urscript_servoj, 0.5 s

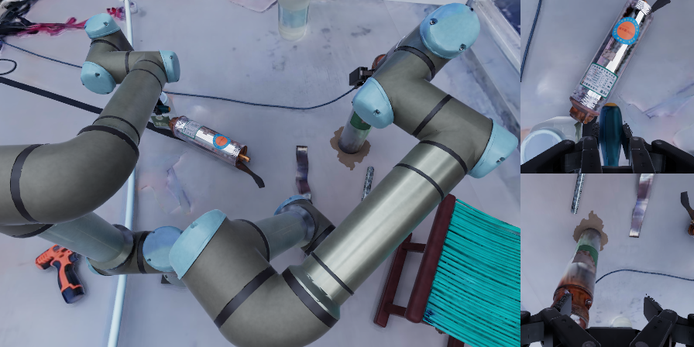R joints 45 -128 110 -96 -70 -41, 377 -287 446, 52 -1 -86, -2 100 -3, 88. L joints 94 -89 107 -108 -99 -88, 470 352 220, 1 -16 -99, -100 -3 -1, 28. Camera -173 -19 979, 47 2 -88, 4 -100 0
servoj([0.7854, -2.2254, 1.9127, -1.6825, -1.2137, -0.7209]) # right
rq_move(0) # right
servoj([1.6388, -1.5602, 1.8675, -1.8892, -1.7309, -1.5273]) # left
rq_move(172) # left

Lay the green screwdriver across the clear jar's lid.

servoj([1.6895, -1.4625, 1.7234, -1.8609, -1.7453, -1.6680]) # left
rq_move(255) # left
